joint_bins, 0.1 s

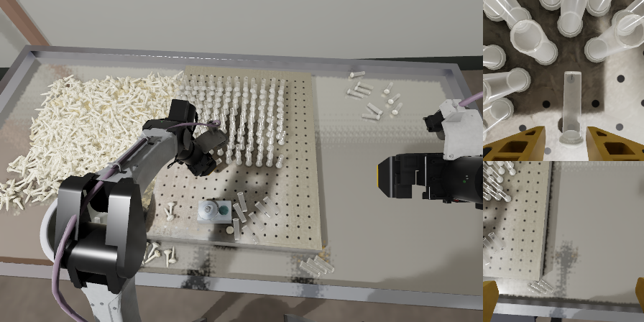R joints -14 76 98 -83 -6 -11, 273 -278 319, 49 0 -87, -1 -100 -1, 94. L joints -10 125 93 -43 15 40, 460 108 35, 21 -29 -93, -79 -61 2, 27. Camera 103 18 701, 47 -2 -88, -4 -100 0

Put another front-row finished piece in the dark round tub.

128 128 128 128 128 128 255 128 129 127 129 128 128 76
